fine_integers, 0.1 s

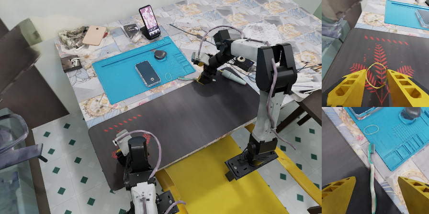R 453 -246 54, 36 40 -84, 82 -56 9, 87. L 247 209 48, 77 7 -63, 17 -98 10, 41. Camera -71 226 826, 47 -24 -85, -43 -90 1
45300,-24570,5432,-24992,-13633,-7872,8692,24702,20860,4797,28086,3050,13382,4103

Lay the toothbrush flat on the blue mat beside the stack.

44340,-24160,4857,-24620,-13397,-7788,8638,24876,20983,5367,27866,3191,13751,3726
